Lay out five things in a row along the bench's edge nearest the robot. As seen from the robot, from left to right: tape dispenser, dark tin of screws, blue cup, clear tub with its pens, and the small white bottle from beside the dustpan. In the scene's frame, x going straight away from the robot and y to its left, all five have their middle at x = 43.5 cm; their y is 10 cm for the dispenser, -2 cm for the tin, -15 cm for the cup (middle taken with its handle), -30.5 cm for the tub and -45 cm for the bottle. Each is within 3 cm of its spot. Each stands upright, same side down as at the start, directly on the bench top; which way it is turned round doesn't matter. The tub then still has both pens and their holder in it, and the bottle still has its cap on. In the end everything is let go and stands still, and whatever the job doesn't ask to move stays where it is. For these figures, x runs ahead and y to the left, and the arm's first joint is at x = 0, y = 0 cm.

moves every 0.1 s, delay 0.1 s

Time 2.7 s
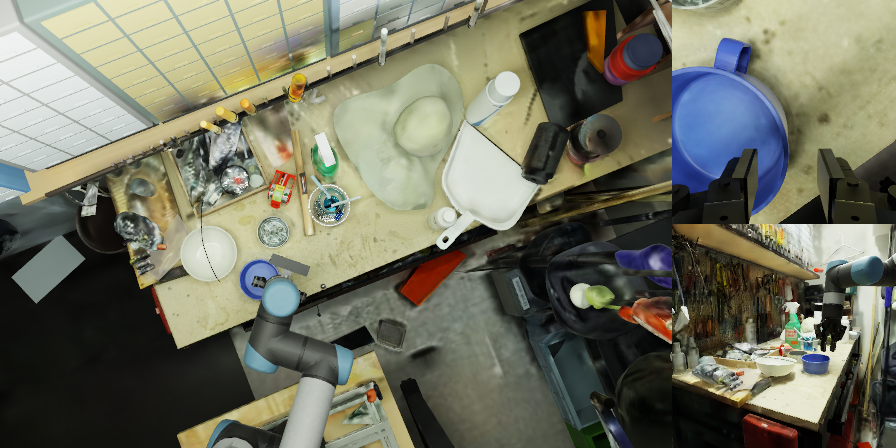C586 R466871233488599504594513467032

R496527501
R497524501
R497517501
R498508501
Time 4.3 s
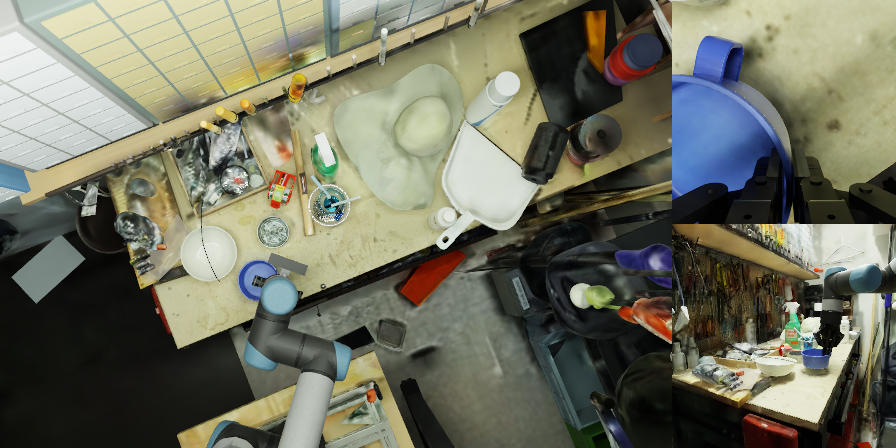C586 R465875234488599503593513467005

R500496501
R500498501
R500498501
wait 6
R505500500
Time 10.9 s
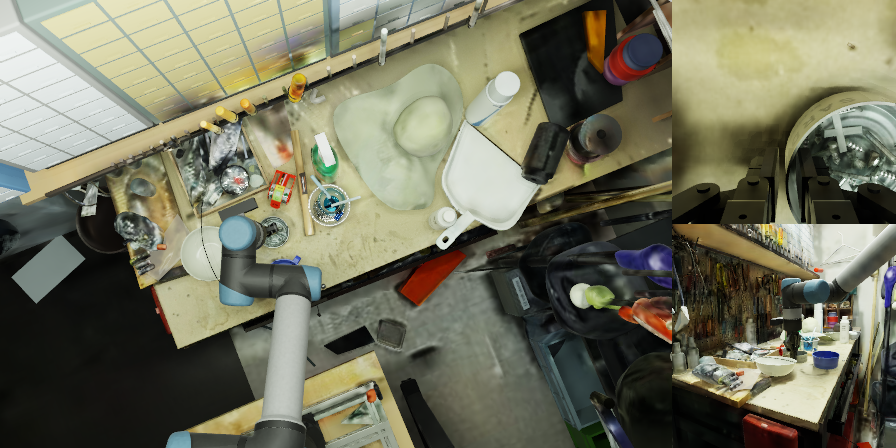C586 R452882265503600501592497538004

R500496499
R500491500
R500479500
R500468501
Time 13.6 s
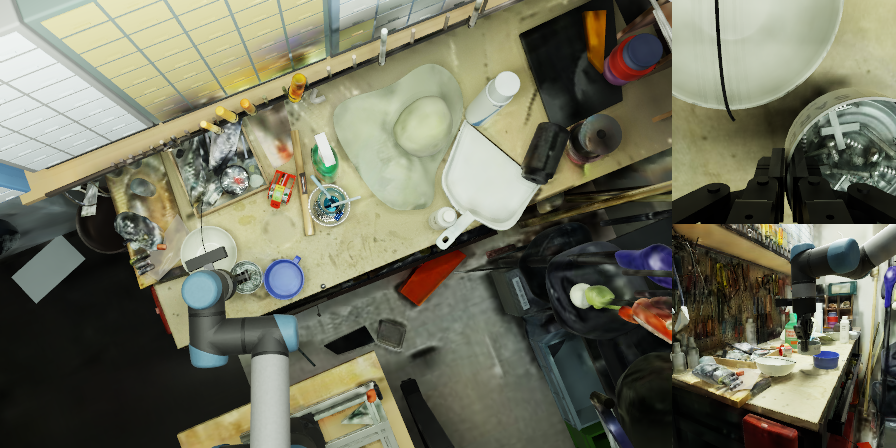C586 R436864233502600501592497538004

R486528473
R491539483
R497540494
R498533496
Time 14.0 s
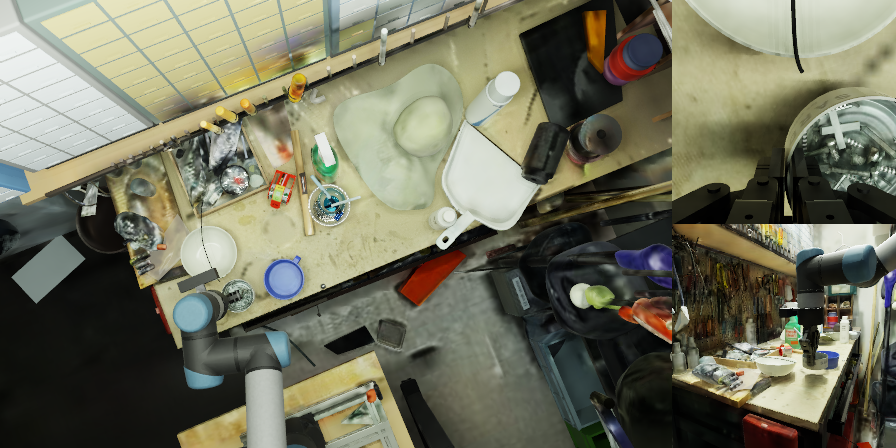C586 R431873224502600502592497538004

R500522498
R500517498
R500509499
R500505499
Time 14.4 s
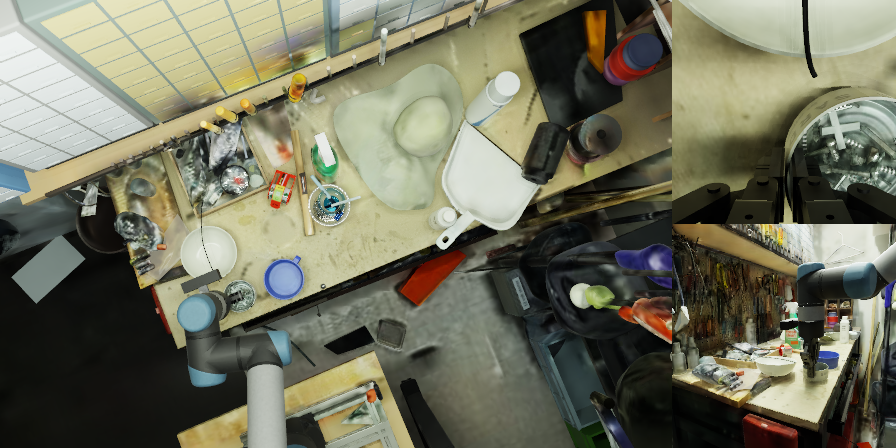C586 R431881223502600502592497538004

R500503499
R500502499
R500502499
R500502498
R500502499
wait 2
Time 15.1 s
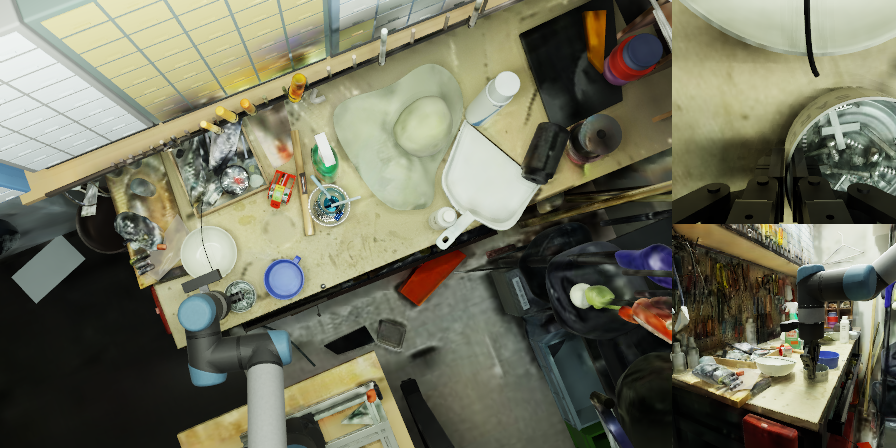C586 R431882223503600501592497538004

hold
hold
R499500499499500500519
R499499499499500500519
R499492499500500500519
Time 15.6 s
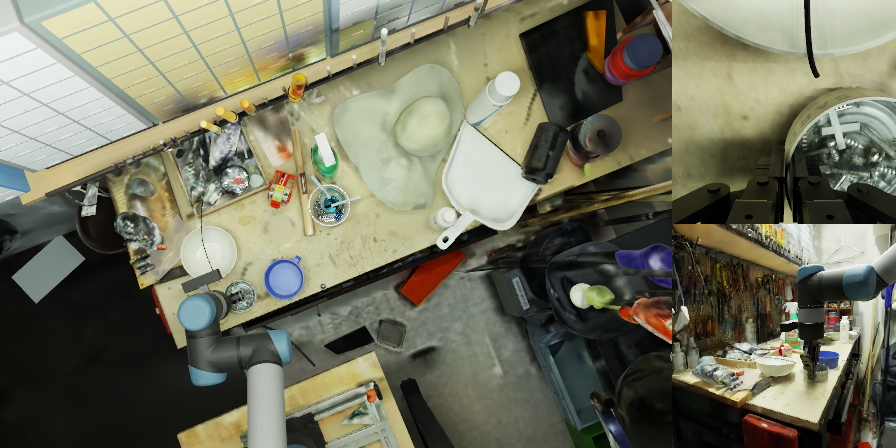C586 R431882223503600501592497538010

R500485500500500500508
R501466503501498500500
R503453505500496500500
R517445516502491500500
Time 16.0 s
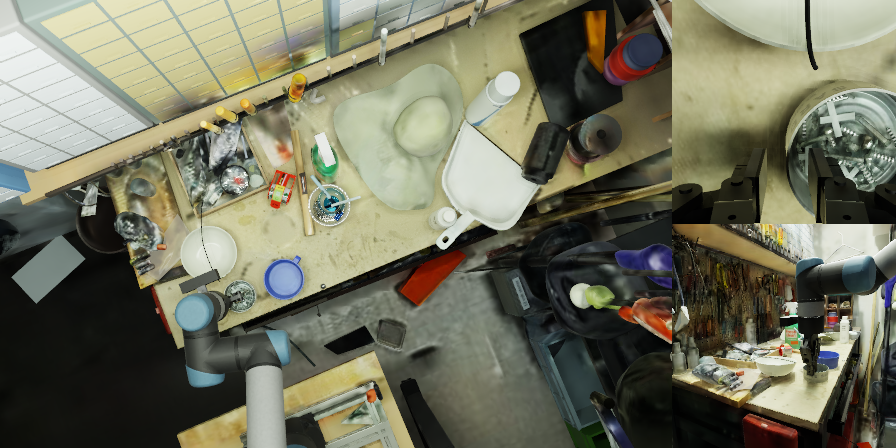C586 R431875223503600500592497540023

R531448526502487499500
R548462540502484499500
R555474546501484498500
R561488551501484499500
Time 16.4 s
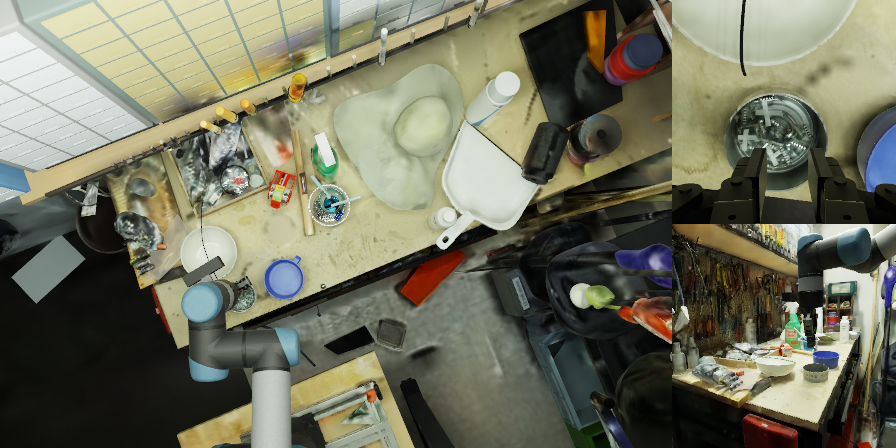C586 R445858235504600502583496556023

R561493551502484498500
R562497552502485499500
R562497551502486499500
R562500552501487499500
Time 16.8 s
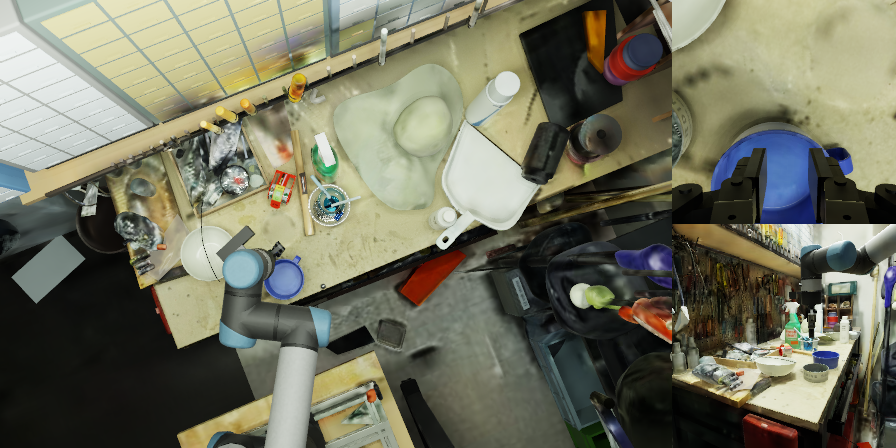C586 R464857251505600505572493569023

R561503551501487499500
R554511546501487499500
R549516540501488499500
R532517527501491499500
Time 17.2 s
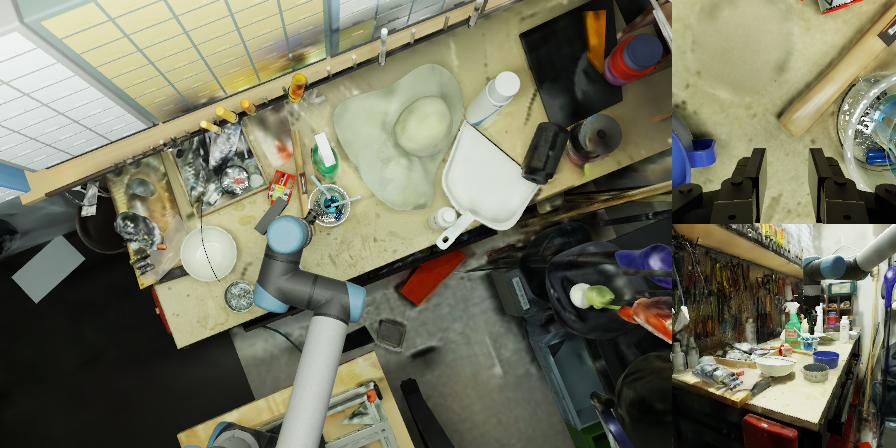C586 R484859268505600506559492580023

R521515518501494499500
R508508507
R506503503
R503499500
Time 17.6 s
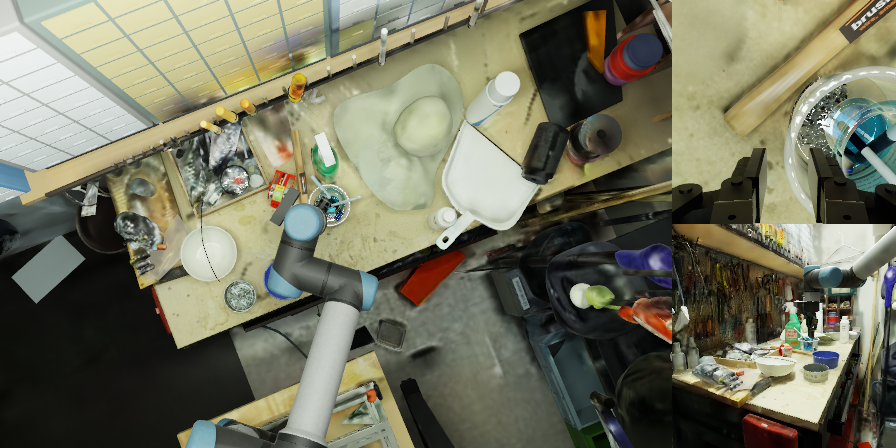C586 R490864275505600508553491584023

R502499500
R502499500
R502499500
hold
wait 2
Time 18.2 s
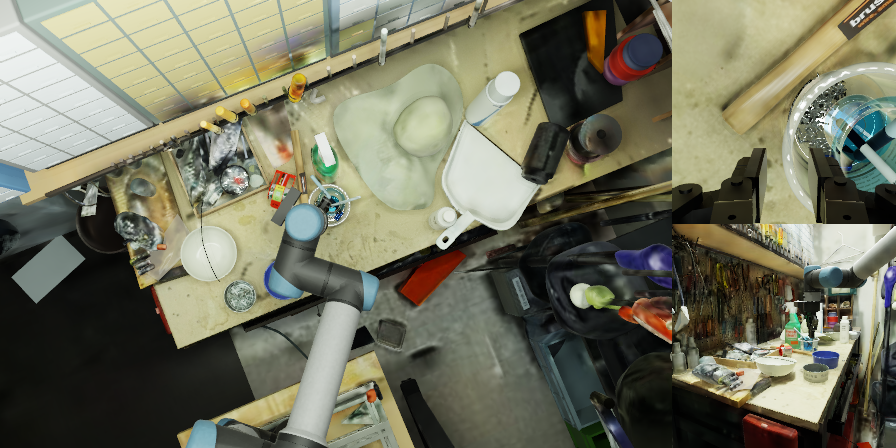C586 R491864275505600508553491584023

R500504501
R499509501
R500512501
R499513500
R499512500
R499512500
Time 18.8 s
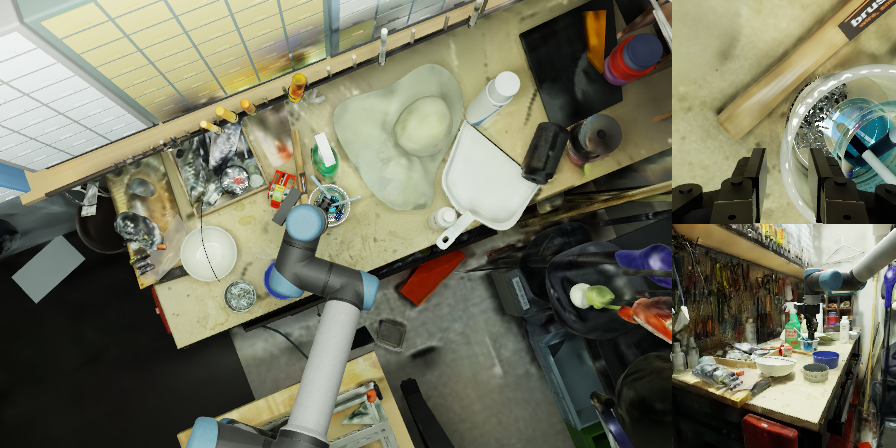C586 R491867275505600508553490584023

R500510500
R499508500
R499505500
R499504500
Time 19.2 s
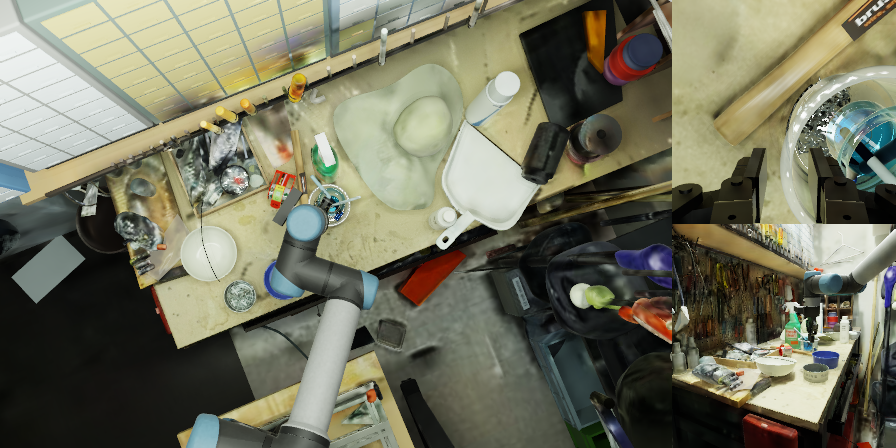C586 R491870275505600508553490584023

R499503500500500500477
R499502500500500500477
R499502499499500500478
R499501499499500500492
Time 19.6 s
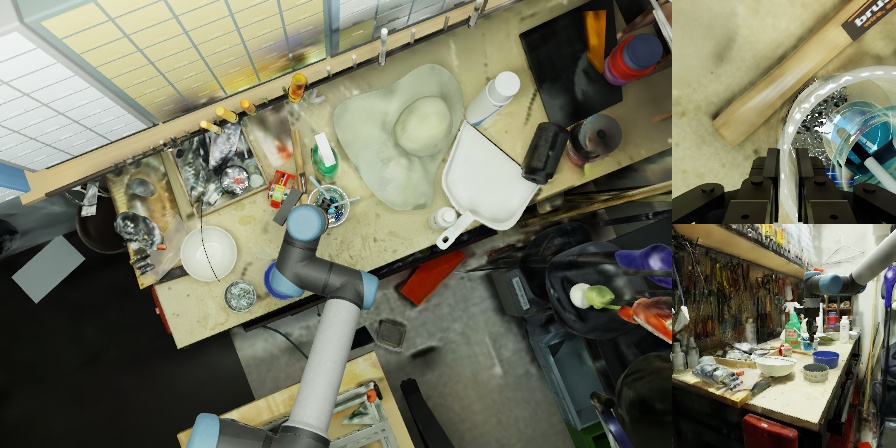C586 R491870275506600508553490584008

R499498499500500500492
R499494500500500500492
R499486500
R500479500
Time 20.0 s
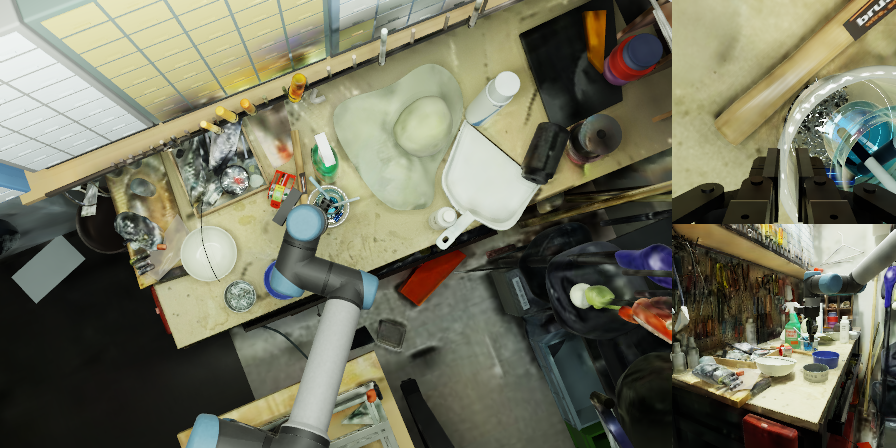C586 R491869275505600508553491584008

R500479500
R500483501
R500489501
R500492501
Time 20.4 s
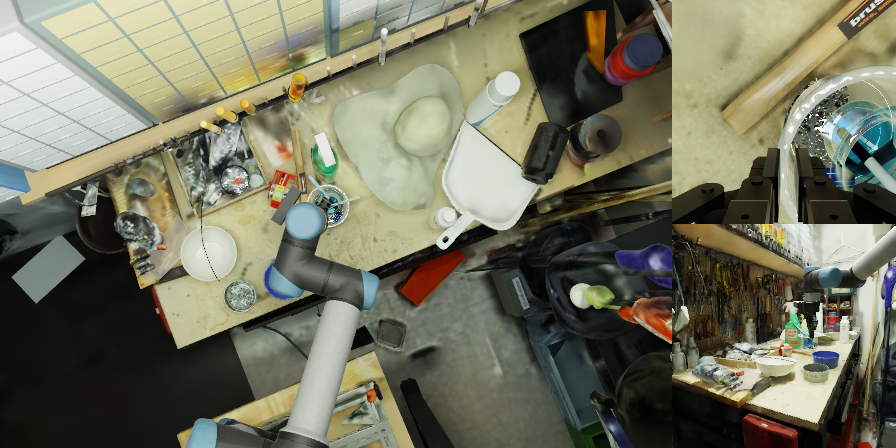C586 R491864275505600507553491584008

R500495501
R500496501
R500496501
R500497501
R500498501
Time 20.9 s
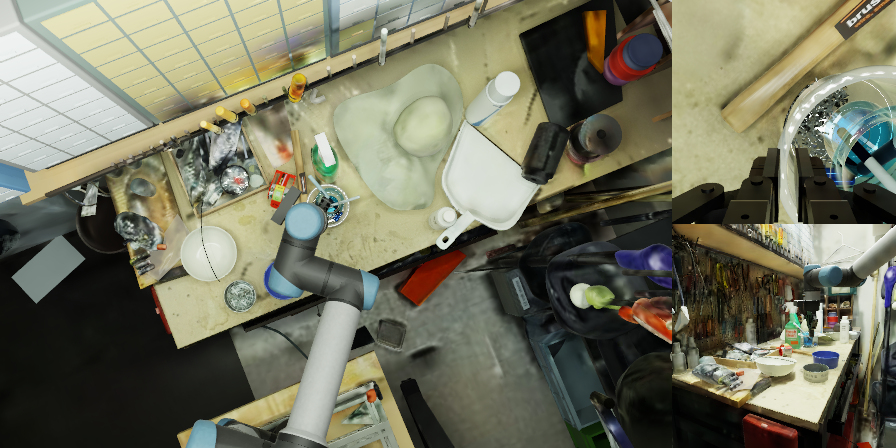C586 R491863275505600507553491584008

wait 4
R502500496
R503500491
R507500477
R510500466
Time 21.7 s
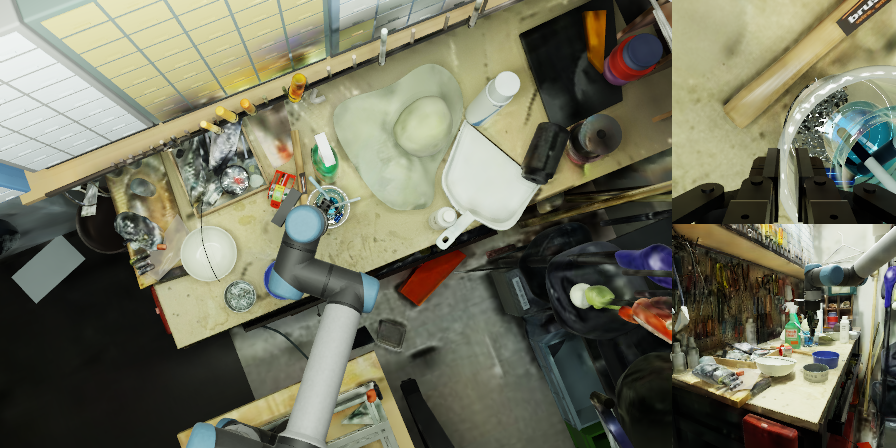C586 R491863273506600508553490584008

R515501450
R517501441
R517506441
R515511448
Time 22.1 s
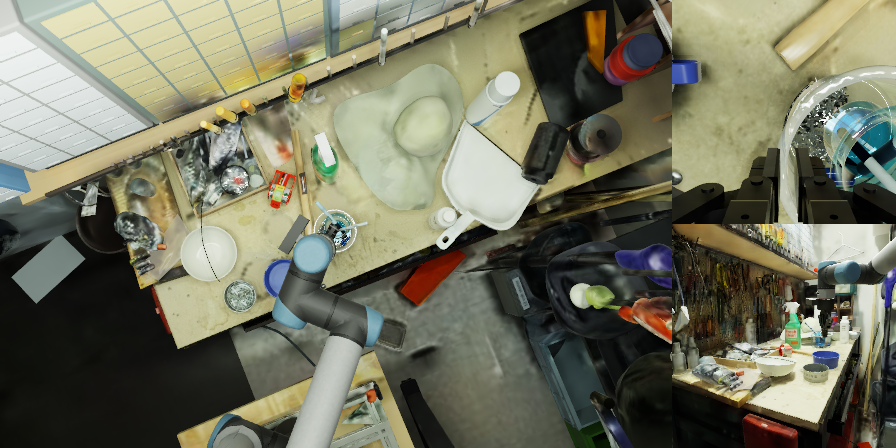C586 R496862256506600508553490584008

R510518467
R506520480
R502519493
R501516496
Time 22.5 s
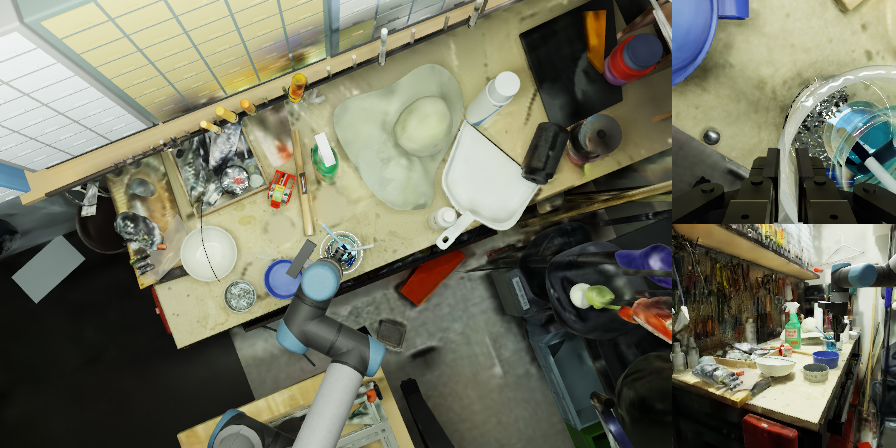C586 R499868245506599508553490584008

R501510498
R501506498
R501504498
R500504498
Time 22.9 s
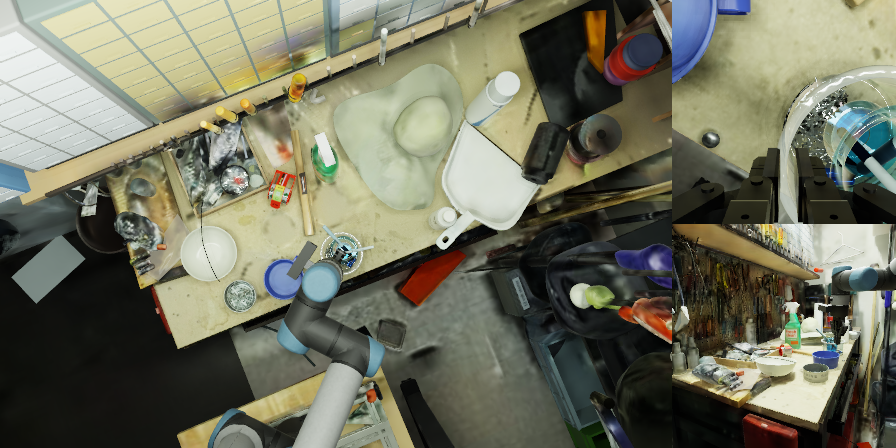C586 R500870245506599508553490584008

R500504498
R500503499
R500502499
hold
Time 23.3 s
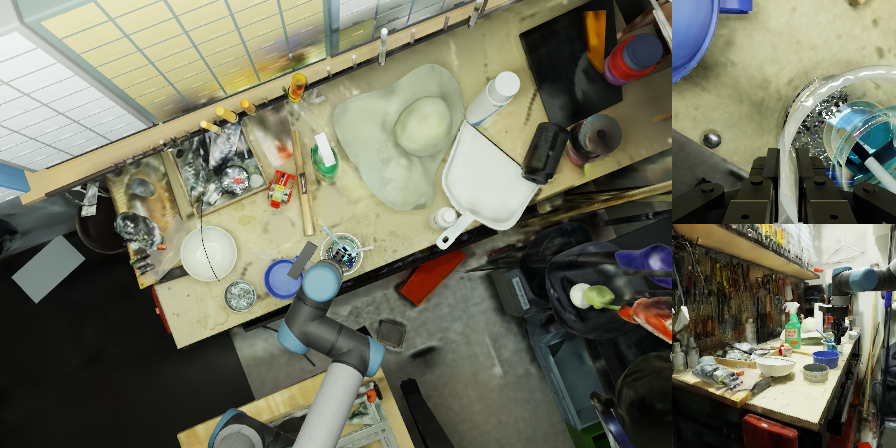C586 R500870244506600508553490584008

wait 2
R500501499500500501514
R500501499500500501511
R500493499500500500511
R499485498
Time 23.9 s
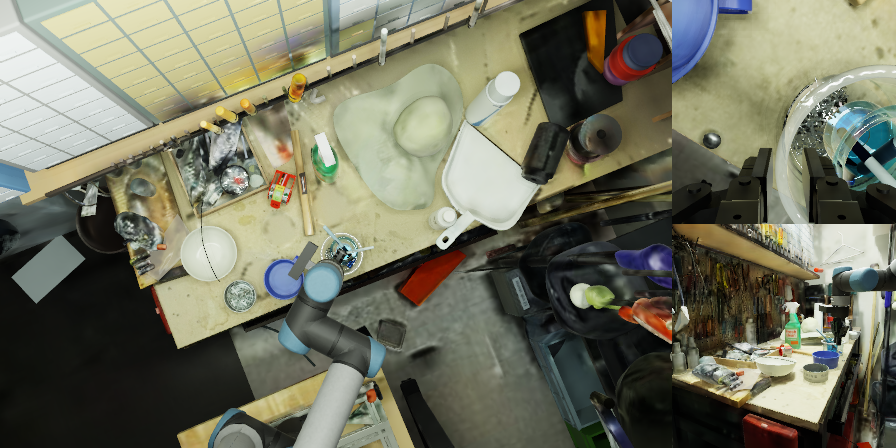C586 R500870244505600508553490584018

R501465500499504500500
R503451502500509501500
R516435508500518502500
R526430512500525502500
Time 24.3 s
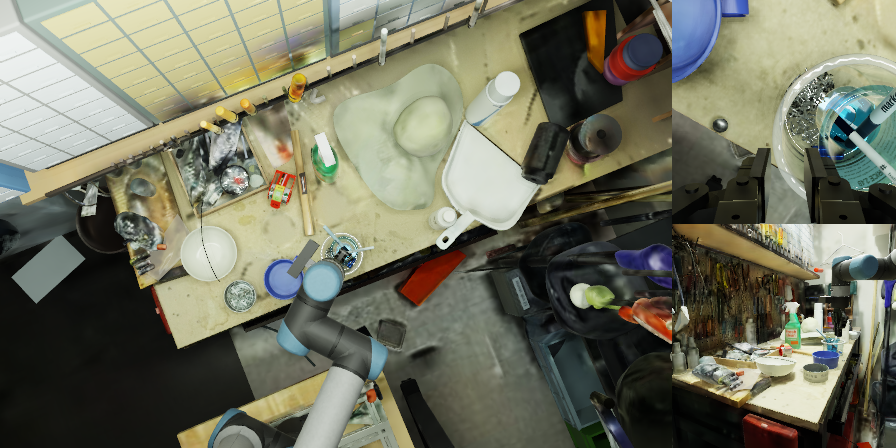C586 R501858244505600507559492580019

R545438522499532502506
R556451528499535502506
R568472533499534503517
R571483534499532503511
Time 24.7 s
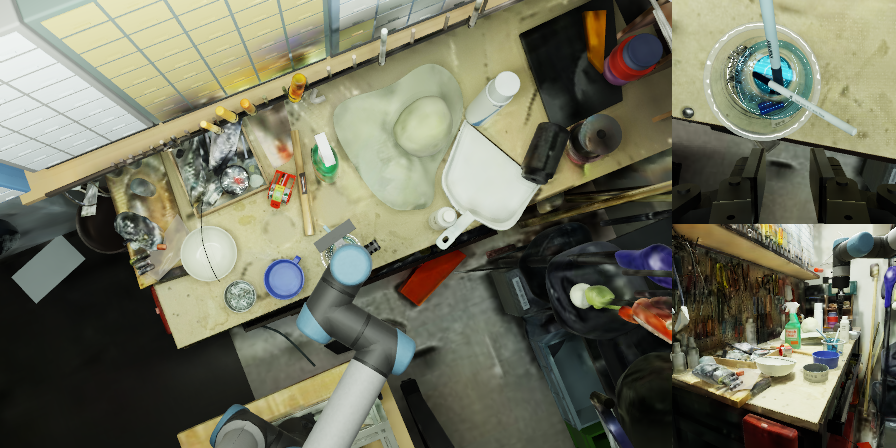C586 R516838252504600504585494552025

R574494535499528503520
R574496535499526502510
R574500535499523502518
R574503535499523502509
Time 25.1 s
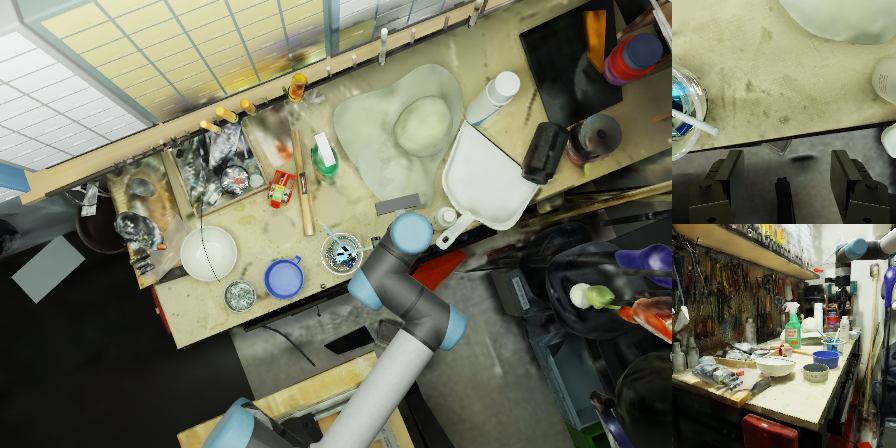C586 R542835265502600501598498520046

R567511532499521502515
R560518529499521502507
R539520519500516501525
R524518512500512501519
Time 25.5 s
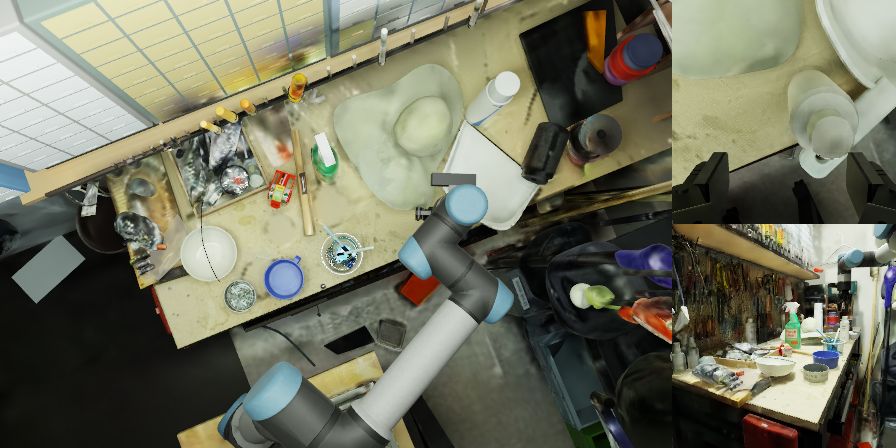C586 R565839276500600500600500494061

R508510504500505500518
R504505502500502501506
hold
hold
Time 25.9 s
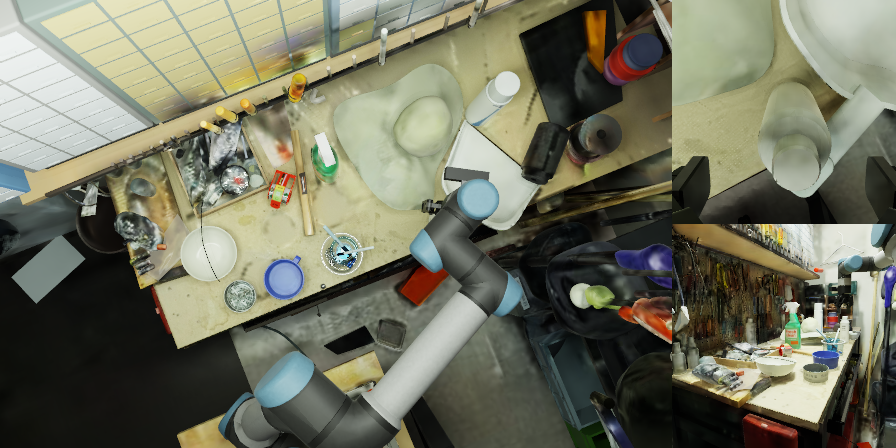C586 R569842278499600500599501487080

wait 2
R501506499
R502512498
R502526497
R502536496
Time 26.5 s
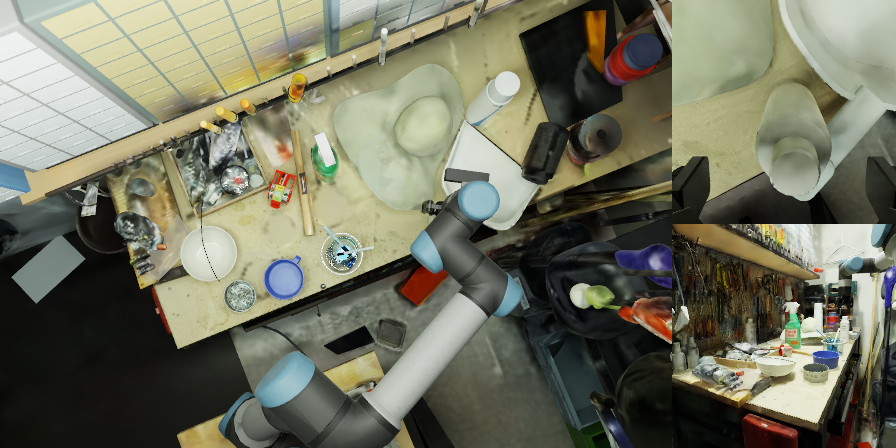C586 R570845278499600500599501487080

R501537497
R501530498
R501520500
R500516500
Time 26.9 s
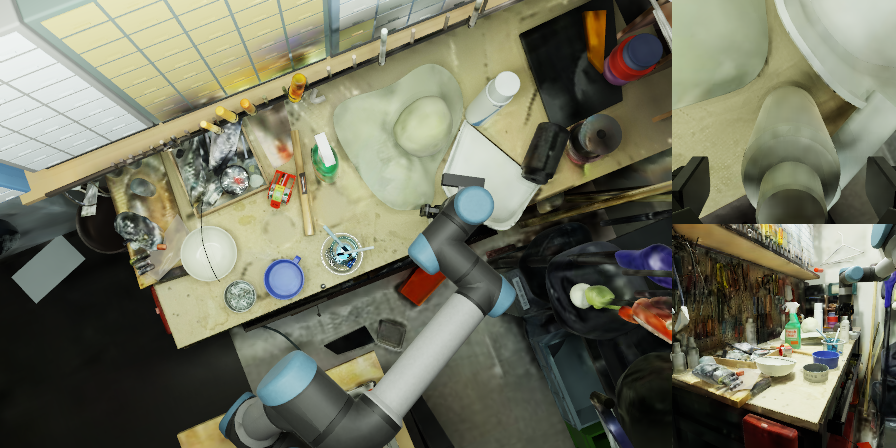C586 R570856277500600500599500487080

R500509500
R500505499
R500501500500500500460
R500501500500500500460
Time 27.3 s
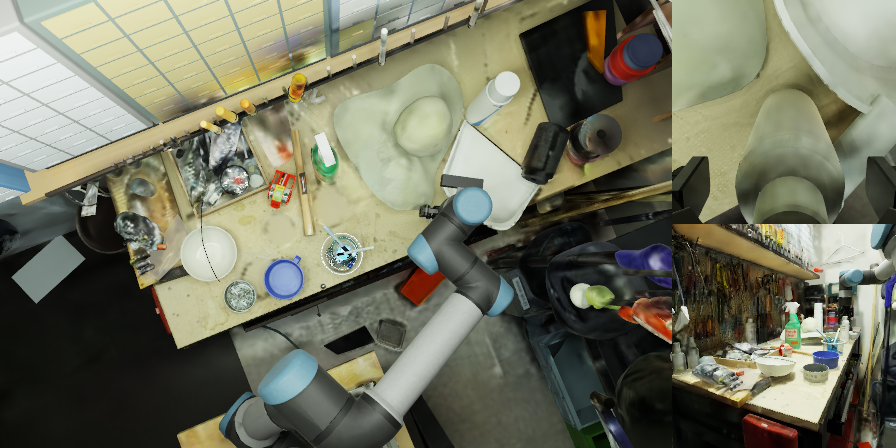C586 R570859277500600500599501487079

R500501500500500500460
R500500500500500500460
R499496500500500500460
R499493500500500500460
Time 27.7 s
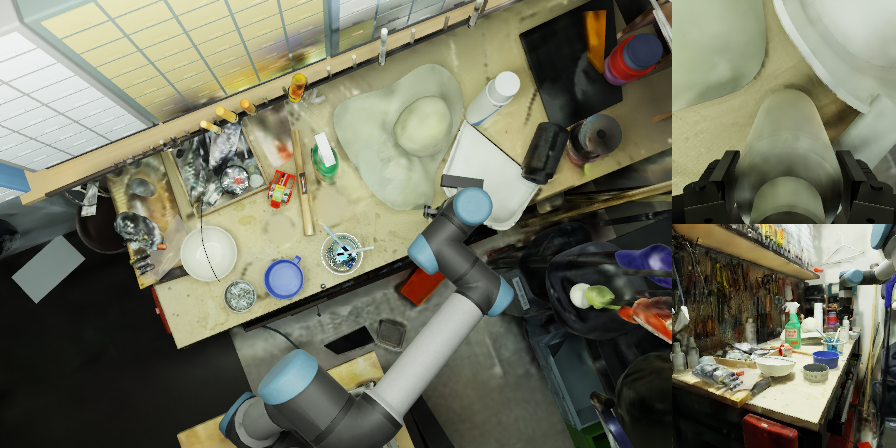C586 R570859277500600500599500487049

R500483500500500500460
R500475500
R500474501
R500480501
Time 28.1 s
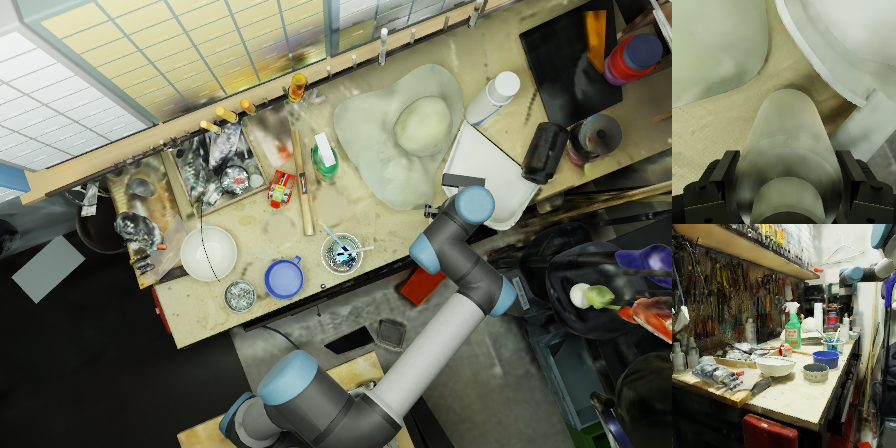C586 R570855277499600499599501487048

R500487501
R500491500
R500493500
R500494501
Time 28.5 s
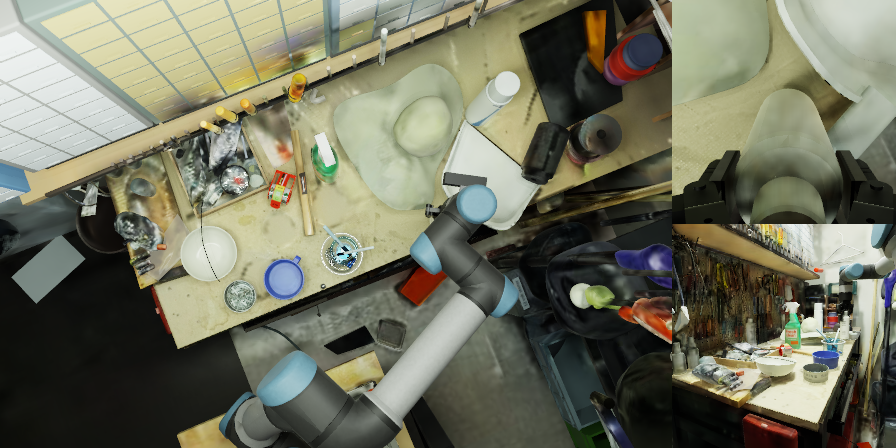C586 R570852277499600499599501487048

R500494501
R500495501
R500496500
R500498500
hold
